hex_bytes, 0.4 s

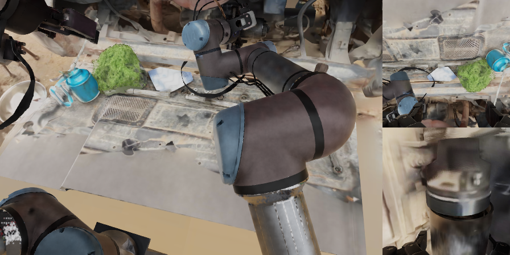R 100 701 740, 53 57 62, 17 -80 58, 79. L -267 341 389, 11 89 45, -96 -2 28, 87. Camera 765, -12 88 46, 99 13 0

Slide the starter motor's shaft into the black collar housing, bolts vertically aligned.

7A28177A98758027D519280080080080080080000E
